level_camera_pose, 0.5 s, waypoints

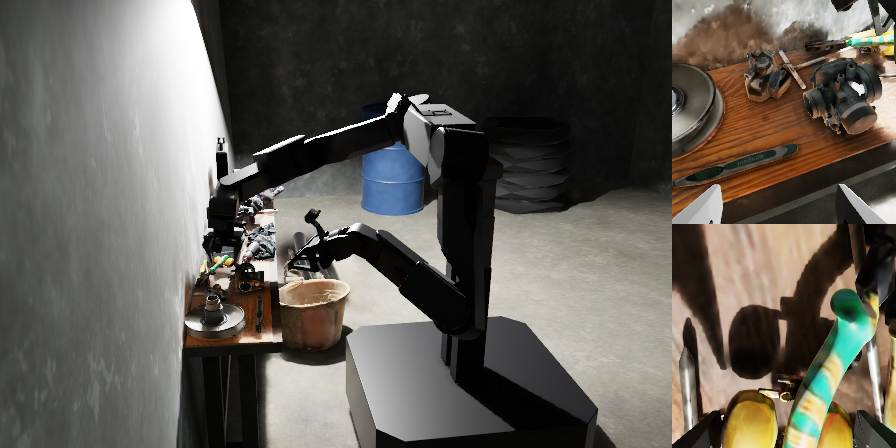R -316 763 1792, -7 99 8, -100 -8 5, 61. L -98 668 1570, -88 43 22, 25 1 97, 54. Base. Camera 796, 0 34 94, 100 0 0
R421691698493599508400492505061 L476667643412543522525501597054 B500500500

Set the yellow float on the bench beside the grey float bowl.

R427689694496600509407493537048 L476667642412543522525501597054
